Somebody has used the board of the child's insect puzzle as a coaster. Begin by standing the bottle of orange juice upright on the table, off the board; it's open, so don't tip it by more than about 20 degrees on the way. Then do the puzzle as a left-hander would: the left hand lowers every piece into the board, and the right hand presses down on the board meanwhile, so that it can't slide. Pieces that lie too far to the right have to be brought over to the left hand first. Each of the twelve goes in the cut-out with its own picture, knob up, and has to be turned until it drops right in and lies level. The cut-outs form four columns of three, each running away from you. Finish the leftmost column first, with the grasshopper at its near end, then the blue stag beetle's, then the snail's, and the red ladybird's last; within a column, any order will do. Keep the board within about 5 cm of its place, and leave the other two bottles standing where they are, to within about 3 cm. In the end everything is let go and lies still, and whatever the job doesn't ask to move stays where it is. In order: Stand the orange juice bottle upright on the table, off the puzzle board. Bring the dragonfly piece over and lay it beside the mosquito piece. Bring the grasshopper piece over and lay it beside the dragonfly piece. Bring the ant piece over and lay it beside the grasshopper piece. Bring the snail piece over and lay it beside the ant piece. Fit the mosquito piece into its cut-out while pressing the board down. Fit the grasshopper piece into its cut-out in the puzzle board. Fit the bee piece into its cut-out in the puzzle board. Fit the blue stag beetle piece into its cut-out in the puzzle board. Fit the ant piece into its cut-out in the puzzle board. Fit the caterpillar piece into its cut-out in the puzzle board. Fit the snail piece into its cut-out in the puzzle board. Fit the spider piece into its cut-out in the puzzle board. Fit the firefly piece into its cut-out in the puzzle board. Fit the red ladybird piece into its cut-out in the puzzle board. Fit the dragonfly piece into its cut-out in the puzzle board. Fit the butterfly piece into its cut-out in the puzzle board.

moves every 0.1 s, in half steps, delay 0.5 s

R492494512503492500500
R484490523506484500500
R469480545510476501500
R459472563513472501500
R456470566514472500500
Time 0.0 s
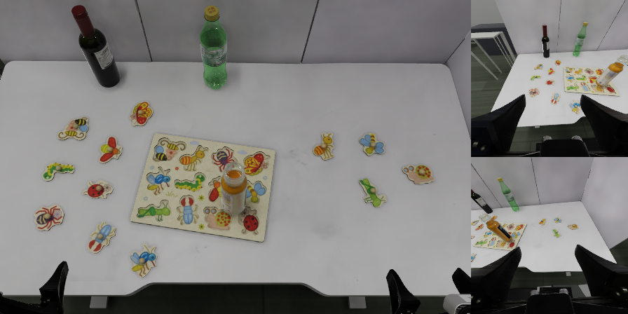C564 R572658276494550587599510501100 L422658281503555584600502495099

R452468570514474500500
R451466572514476500500
R448466575516478501500
R462474555513484501500
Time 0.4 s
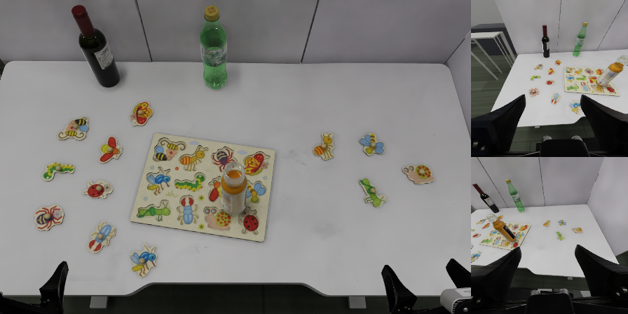C564 R569656280487547587599510509100 L422658281503555584600502495099

R457480553514486502500
R451486558516486504500
R439486567518484504500
R455488551514488502500
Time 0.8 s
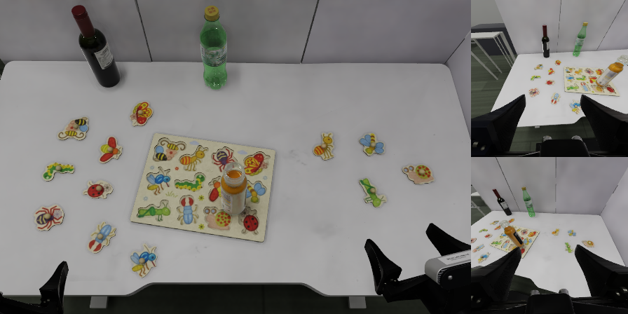C564 R561651291474542587597510524100 L422658281503555584600502495099

R452502542516488501500
R443518540514486500500
R430530541516482501500
R447518530513486501500
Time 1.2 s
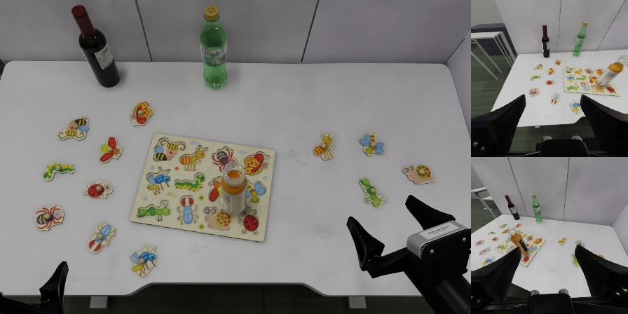C564 R554649300465535587594509534100 L422658281503555584600502495099

R450526518510486501500
R446540510507484498500
R438558507504482496500
R455542504504488496500
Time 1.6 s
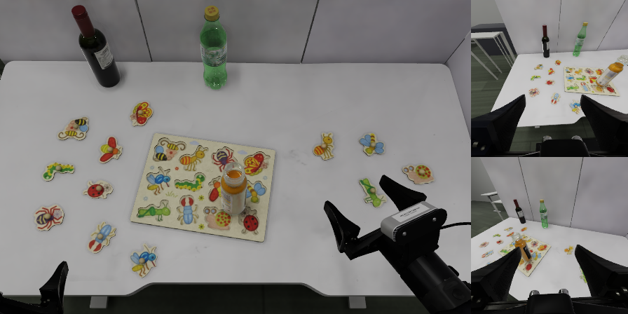C564 R546650307458529586590508542100 L422658281503555584600502495099

R458542501503488497500
R456550497501486496500
R448564494498482493500
R459548494500486494500
